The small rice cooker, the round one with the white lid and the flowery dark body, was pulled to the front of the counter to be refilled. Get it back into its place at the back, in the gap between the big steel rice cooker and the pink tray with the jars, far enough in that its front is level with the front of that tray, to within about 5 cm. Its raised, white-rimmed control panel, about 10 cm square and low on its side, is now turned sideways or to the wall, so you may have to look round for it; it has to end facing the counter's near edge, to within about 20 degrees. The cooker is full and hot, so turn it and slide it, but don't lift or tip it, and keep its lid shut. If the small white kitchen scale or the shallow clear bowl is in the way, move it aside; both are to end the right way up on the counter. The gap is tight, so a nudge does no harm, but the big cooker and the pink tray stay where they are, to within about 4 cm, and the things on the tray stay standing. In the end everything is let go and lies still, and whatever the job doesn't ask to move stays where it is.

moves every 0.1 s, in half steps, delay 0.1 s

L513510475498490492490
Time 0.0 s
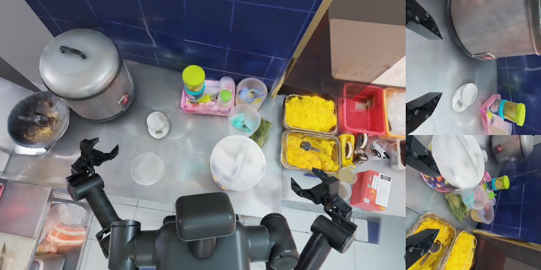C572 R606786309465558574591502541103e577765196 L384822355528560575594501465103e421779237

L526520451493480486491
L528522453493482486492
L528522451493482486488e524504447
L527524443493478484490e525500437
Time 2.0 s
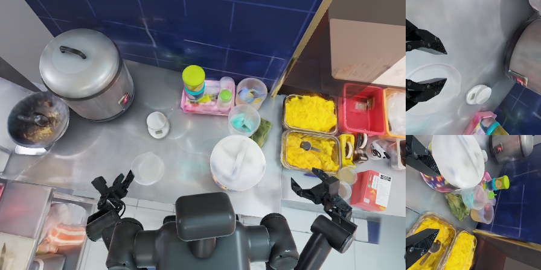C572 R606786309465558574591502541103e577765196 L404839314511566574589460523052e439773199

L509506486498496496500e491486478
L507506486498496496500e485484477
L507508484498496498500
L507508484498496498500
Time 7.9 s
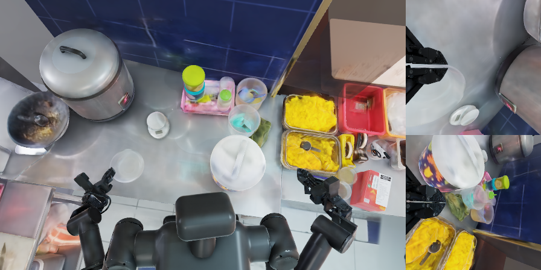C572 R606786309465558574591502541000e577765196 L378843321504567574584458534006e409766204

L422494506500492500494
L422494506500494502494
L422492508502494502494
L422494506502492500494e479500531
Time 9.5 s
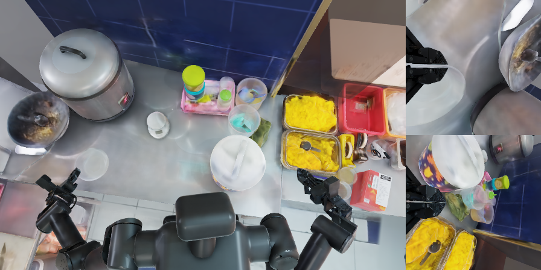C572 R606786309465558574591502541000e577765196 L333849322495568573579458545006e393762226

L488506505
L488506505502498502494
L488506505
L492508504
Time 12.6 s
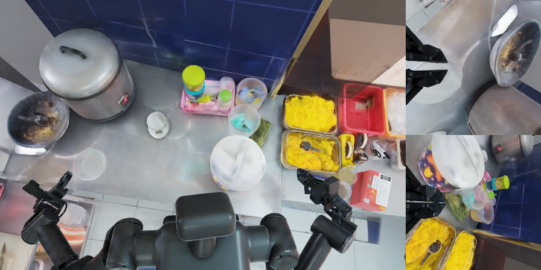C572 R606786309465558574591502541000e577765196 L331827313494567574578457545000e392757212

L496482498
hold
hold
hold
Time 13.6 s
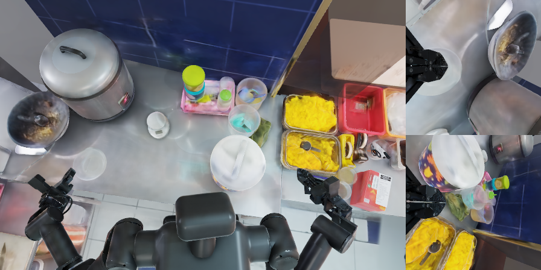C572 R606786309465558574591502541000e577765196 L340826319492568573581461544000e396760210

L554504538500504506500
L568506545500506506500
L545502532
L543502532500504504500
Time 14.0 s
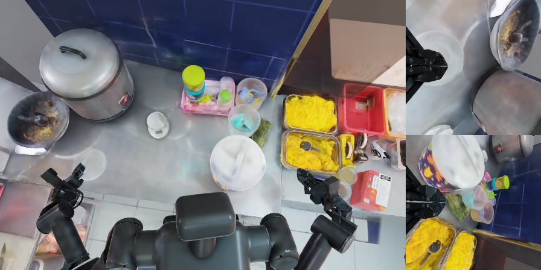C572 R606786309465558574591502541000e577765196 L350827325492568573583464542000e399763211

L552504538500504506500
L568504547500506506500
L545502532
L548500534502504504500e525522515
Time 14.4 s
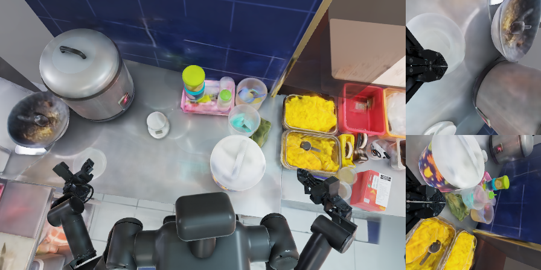C572 R606786309465558574591502541000e577765196 L360828332491568573586468541000e403766213

L554504538500502506500e529526519
L570504547500504504500
L545500532
L545502532502504504500
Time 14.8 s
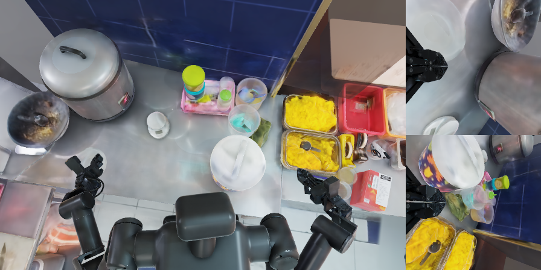C572 R606786309465558574591502541000e577765196 L370829338489568572587471540000e407770216

L554504538500504506500
L572504547500506506500
L546500534
L548500534500504504500
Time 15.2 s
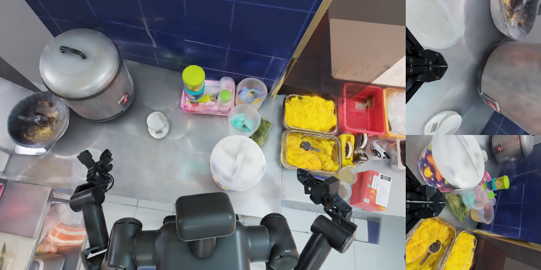C572 R606786309465558574591502541000e577765196 L380831344488568572589475538000e411773219

L552502538500504506500
L570502549502506504500
L545500532
L548498534500504504500
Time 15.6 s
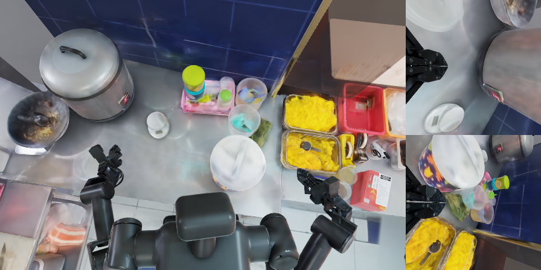C572 R606786309465558574591502541000e577765196 L390832350488568572591478536000e414775223

L552502540500504508500
L570502547500506506500
L545500532
L546500534500502502500
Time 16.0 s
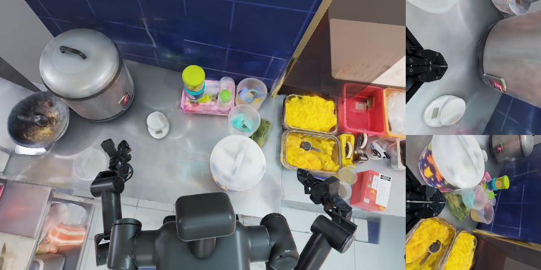C572 R606786309465558574591502541000e577765196 L400833357486568572593483534000e418777229

L552504538500502506500
L572504545500506506500
L547500532
L546500534502504502500
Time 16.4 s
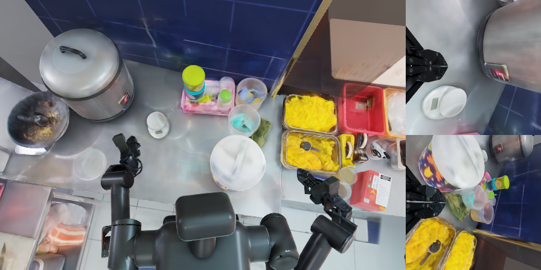C572 R606786309465558574591502541000e577765196 L410834363485568572594487532000e421779234

L552504538500502506500e506502536
L570504545500504506500e508500544
L546498534500506504500
L541498532500504504500
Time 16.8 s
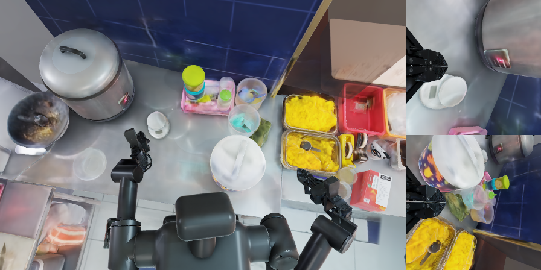C572 R606786309465558574591502541000e577765196 L420835370484568572595490530000e424780241

L552502538500504506500
L570504545500506506500
L546500534
L546498534500502504500e502494538
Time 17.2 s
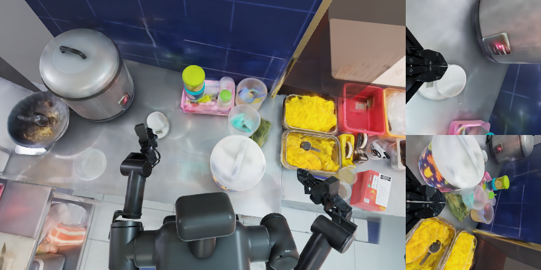C572 R606786309465558574591502541000e577765196 L430836376483568572596494528000e428780248

L552504540500502506500e504490548
L564504547500506508500
L541500532500504504500
L545504532502504502500
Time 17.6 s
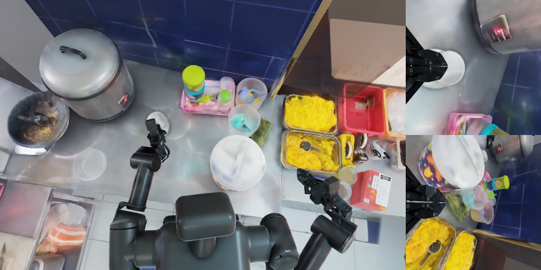C572 R606786309465558574591502541000e577765196 L439838382482567572596498527000e431778256

L548516538
L564522539500504502500e521484555
L543510532e504482546
L527510527
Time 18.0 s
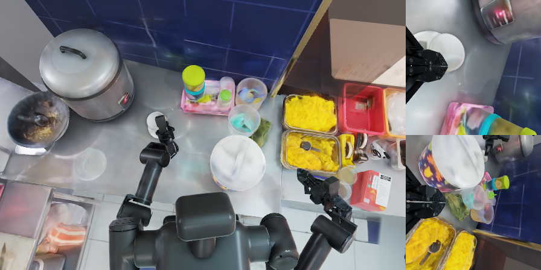C572 R606786309465558574591502541000e577765196 L449842388482567572597499525000e435777263

L523514525
L531516521
L525510519e505484532
L519506515e497484530
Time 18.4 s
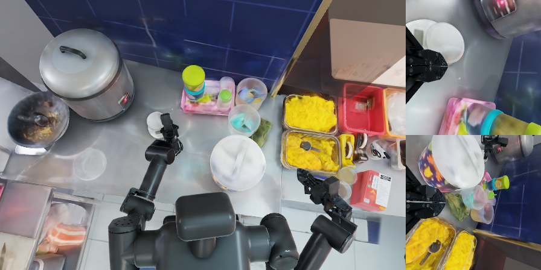C572 R606786309465558574591502541000e577765196 L454846391482567572597498526000e438775268

L507502516
L507502514
L511504512
L513504511
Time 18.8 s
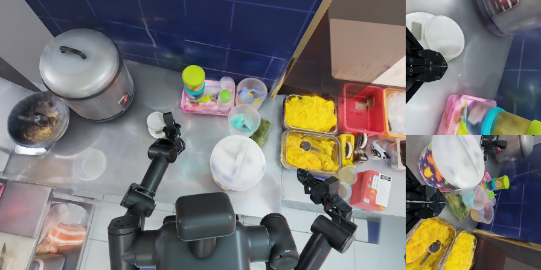C572 R606786309465558574591502541000e577765196 L455847393481567572597500526000e438773272

L513504511e499486524
L510500510e491486522
L496496508
L494494506
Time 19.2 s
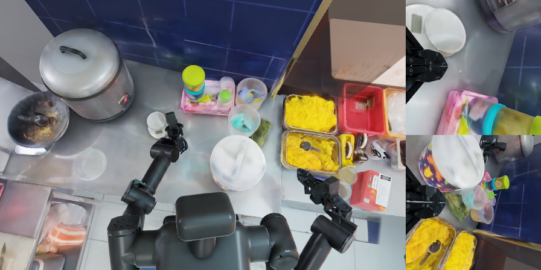C572 R606786309465558574591502541000e577765196 L457848394482567572597499525000e439771275

L496498504
L498498504
L498496502
hold
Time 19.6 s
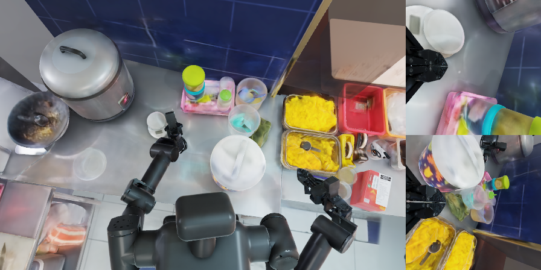C572 R606786309465558574591502541000e577765196 L457848395481567572597500525000e438771275

hold
hold
hold
L496528508498498500500
L495554516498496500500
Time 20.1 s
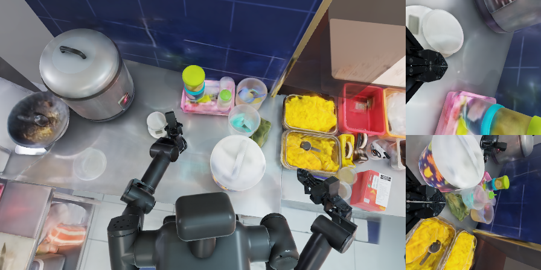C572 R606786309465558574591502541000e577765196 L456850395481567572597499526000e439770276

L474536503500490502500
L454508490500488500500
L435500485500486500500
L427506477500486500500
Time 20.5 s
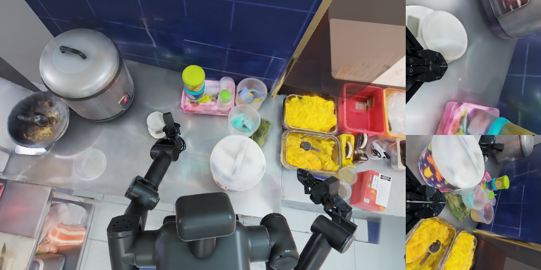C572 R606786309465558574591502541000e577765196 L448854395475566571594500533000e441769278

L431506475500486500500e457510480
L427508471498486500500e455506482
L431508475498490504500
L441508477498490502500
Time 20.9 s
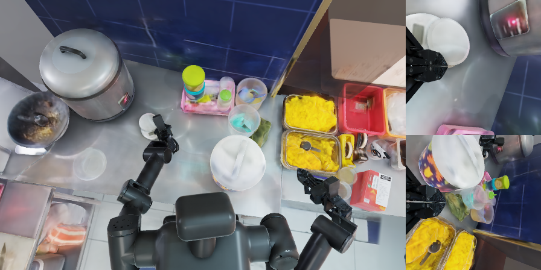C572 R606786309465558574591502541000e577765196 L436854391469566569591499541000e434771274

L455508478498490500500
L469508485498494500500
L475508487498496500500
L473508485498494500500
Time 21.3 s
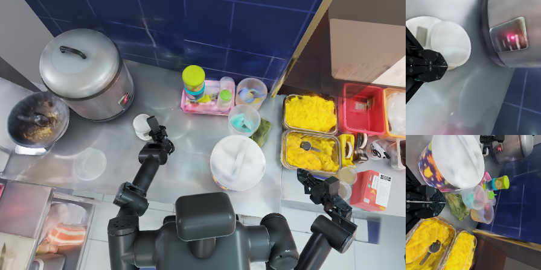C572 R606786309465558574591502541000e577765196 L430853390467566567589499545000e431771272

L473508485498494500500
L477508487
L477508487498496500500e484496501
L477508487e484496503
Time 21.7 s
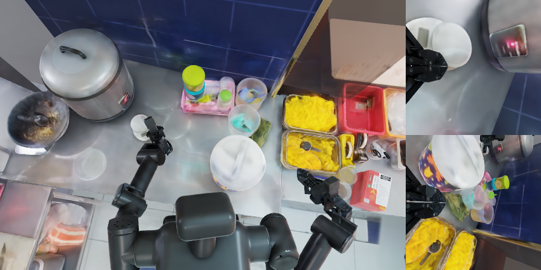C572 R606786309465558574591502541000e577765196 L426853388465566566588498548000e429772271

L477508489496496504500
L479508489
L488508491
L492510490
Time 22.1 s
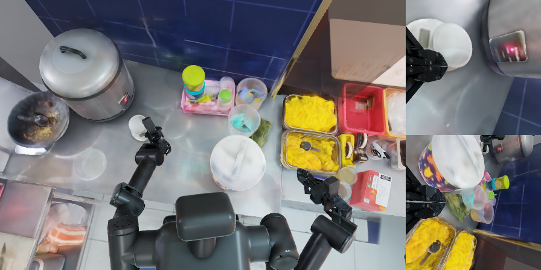C572 R606786309465558574591502541000e577765196 L424853388464566565587499549000e427771271

L492510492
L494508492
L494508490
L494510490
L496508492
L496508492
L496508494
L496508494
L496508492
L498508492
L498508494
L496508494
L496508492
L498508492
L469508481498498500500
L443508469
L424508461498494500500
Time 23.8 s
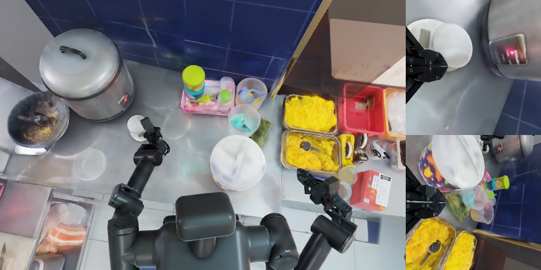C572 R606786309465558574591502541000e577765196 L419853386463566565587499550000e424771269

L424508459498494502500
L428508459
L428508459498496500500
L428508459
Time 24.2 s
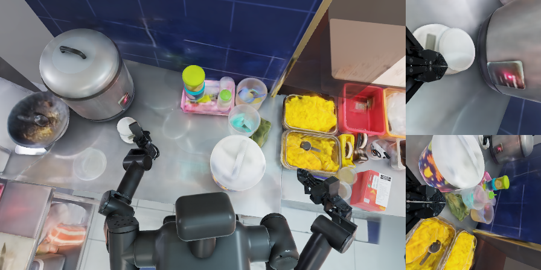C572 R606786309465558574591502541000e577765196 L404853379461566564585499553000e415771263

L430506461498496500500
L428506459496494502500
L430506461496496502500
L500500500500500500500
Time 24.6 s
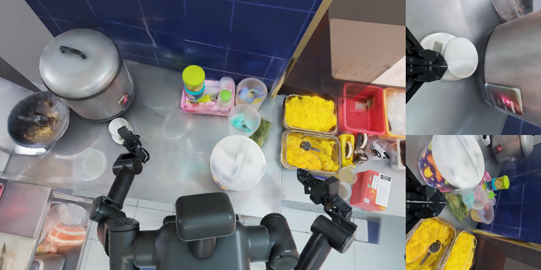C572 R606786309465558574591502541000e577765196 L393853374460567563584498555000e410770259

L500500500500500500500
L527502511
L523500511
L518500507
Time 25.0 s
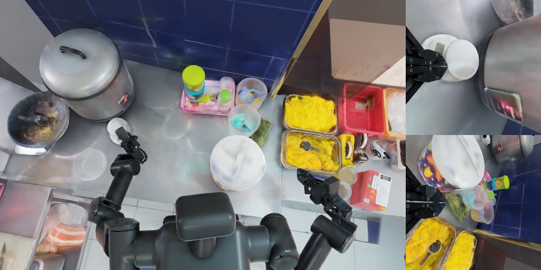C572 R606786309465558574591502541000e577765196 L392853374459567562583499556000e409770258

L512500503
L512500503
L526466497
L538434490
L534414490
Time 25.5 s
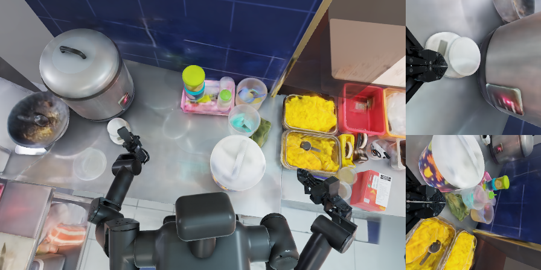C572 R606786309465558574591502541000e577765196 L398848372460568562584499555000e407770256

L525412487
L516446493
L502476502
L496494502
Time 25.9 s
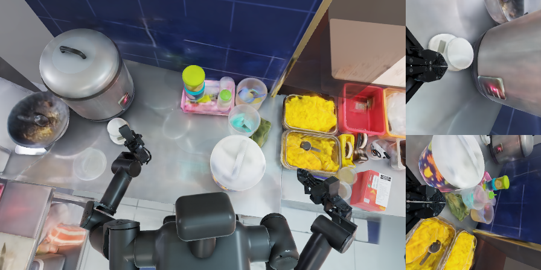C572 R606786309465558574591502541000e577765196 L401838370460567562584499554000e403768252

L496492504
L496492504
L496490504
L496492504
L498496502
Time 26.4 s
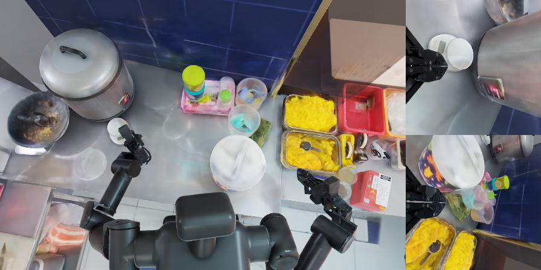C572 R606786309465558574591502541000e577765196 L401837371460567563584499555000e403768252

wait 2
L506496504502502500500e500500502
L528492509502508502500e498498504
L559486515504518502500e494494508
L591480520508528502500e492492510
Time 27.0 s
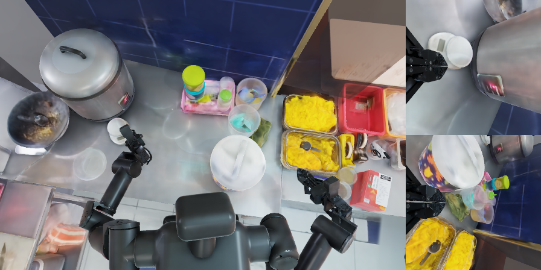C572 R606786309465558574591502541000e577765196 L407836372463566566587499550000e402768252

L615476519508536504500e489488513
L638478506508542504500e489486517
L654478493508546502500e485484517
L663486471506550502500e483482517
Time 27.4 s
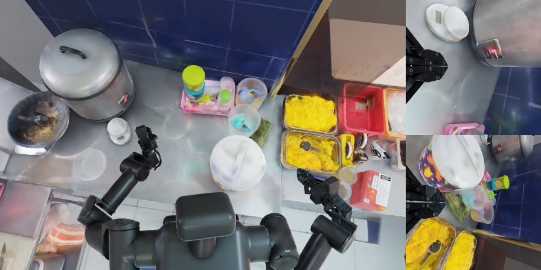C572 R606786309465558574591502541000e577765196 L433832373483561577597498523000e400765255

L666492448506552500500e481480515
L663500423502552498500e481478513
L654510397498552498500e478478511
L641512378496552496500e476476509
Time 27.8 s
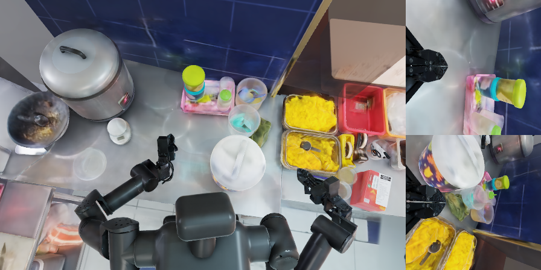C572 R606786309465558574591502541000e577765196 L467832358513560579599496486000e396761257

L622516360494548494500e476474507
L599516351492544494500e476474505
L581518348488542495500e476476503
L564512355486536495500e478476503
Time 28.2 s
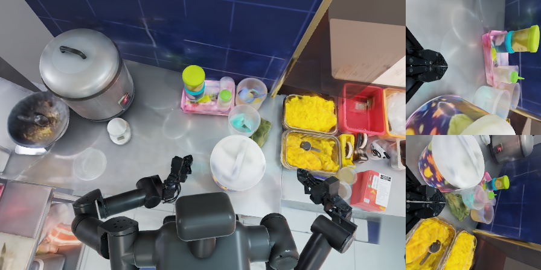C572 R606786309465558574591502541000e577765196 L490836328540563566589489456000e391757258

L546506366488530495500e480478501
L535502380488524493500e482480499
L521502399488520495500e486484499
L515500427492514496500e490488500
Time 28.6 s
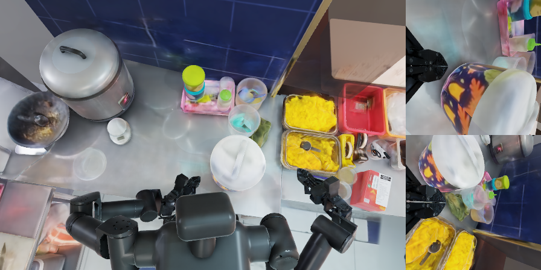C572 R606786309465558574591502541000e577765196 L498837303554566551579480442000e388753258

L506498460496508498500e494492500
L503500484e498496500
hold
hold
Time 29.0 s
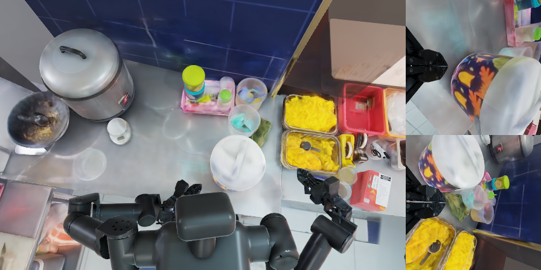C572 R606786309465558574591502541000e577765197 L499836298557567548577479440000e387752258

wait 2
R500502504e504500502
R501506518502496496500e512500507
R498514538506490490500e525500515
R495522558507484486500e537500522
R487530571509478484500e549500530
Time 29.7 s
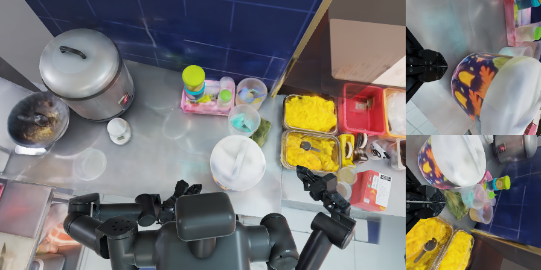C572 R606789316465558573588495547000e582765199 L499836297557567548577479440000e387752258

R480536581511474479500e556496538
R470546585513472477500e560494541
R458552586513468475500e564488547
R447560576513466475500e568484551
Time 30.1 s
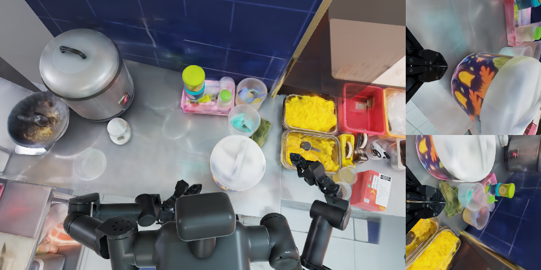C572 R601797333460557572575475561000e593763207 L499837297557567548577479440000e387752258

R441564565513462475500e568478553
R438574545511460473500e567472557
R441578527511460475500e565466557
R446580502509460478500e561462555
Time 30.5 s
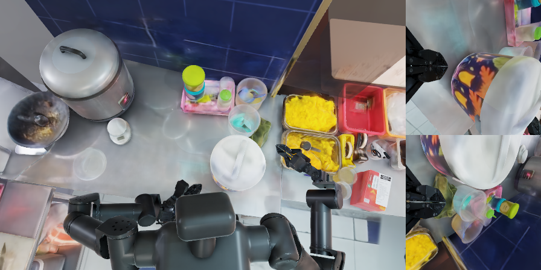C572 R588810344452557566549455575000e606758218 L499837297557567548577479440000e387752258

R459582480505460478500e554458554
R474578461503460480500e550456552
R490570446501464484500e544456548
R505560436499468486500e538456542
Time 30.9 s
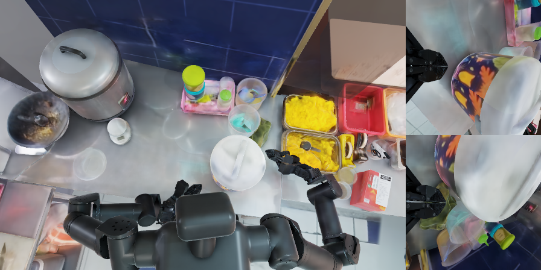C572 R582824337443561555521446582000e617749228 L499837297557567548577479440000e387752258

R517550431497470488500e532458537
R525540435496476490500e526462533
R528528447496482492500e521468525
R524518457496486494500e515476517
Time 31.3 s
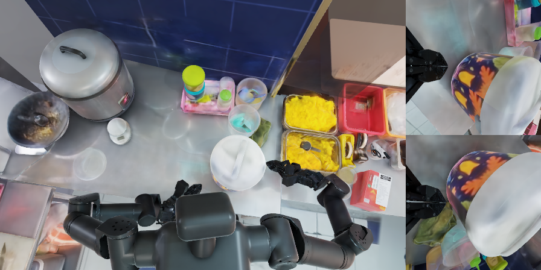C572 R585832324438566543502447585000e622742234 L499837297557567548577479440000e387752258

R517510475498492496500e508486510
R508504492e504492504
hold
hold
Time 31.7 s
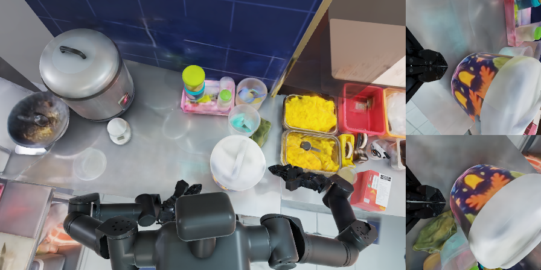C572 R587834321438567540499448585000e624740236 L499837297557567548577479440000e387752258

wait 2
R500504502 L510502494498496498500
R498508502500498498500 L517504485496492494500
R494510504 L525506477492492492500
R494510504 L523510477492492494500
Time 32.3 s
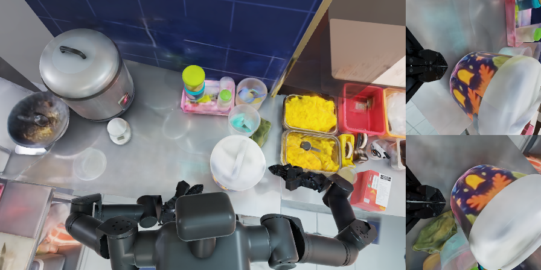C572 R587834322438568540497448585000e623741237 L501837296557566549578475443000e389755257

R494510504502498500500 L525508481492492494500
R494510502 L525508479492492492500
R494508504 L519504485494492494500
R494508504500498500500 L519508485494492494500
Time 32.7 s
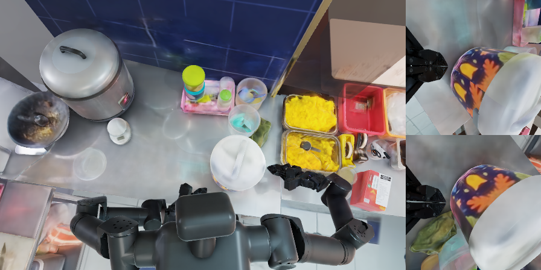C572 R587836322438568540496447585000e622743238 L506839292557566549580469448000e392759256

R494510504 L525506487494492492500
R494510504 L525508483492492494500
R494510504502498500500 L525506485492492494500
R494510502 L527506487492490492500
